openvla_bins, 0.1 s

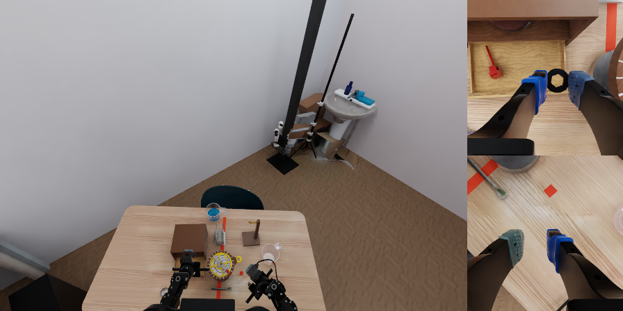R 85 571 924, -35 35 87, 70 -52 50, 24. L -189 527 993, 7 19 98, 100 -3 -7, 21. Camera 1204, 1 -71 -71

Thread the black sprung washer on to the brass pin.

128 128 128 128 128 128 65 139 122 122 128 133 136 0
